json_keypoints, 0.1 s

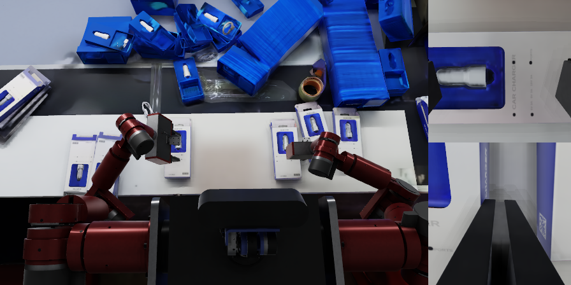R 316 -254 30, 8 6 -100, 2 -100 -6, 0. L 340 197 77, 0 -40 -92, -100 1 0, 78. Camera -16 48 1285, 29 1 -96, -1 -100 -1
{"right": {"points": [306.8, -261.1, 149.0, 315.8, -244.1, 30.2, 316.1, -264.1, 29.0]}, "left": {"points": [340.4, 245.3, 186.7, 291.6, 197.7, 76.5, 389.4, 197.0, 76.9]}}

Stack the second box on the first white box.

{"right": {"points": [315.5, -259.2, 147.8, 327.4, -239.9, 29.5, 328.0, -259.9, 28.0]}, "left": {"points": [340.2, 237.6, 186.5, 291.3, 189.8, 76.4, 389.2, 189.3, 76.7]}}
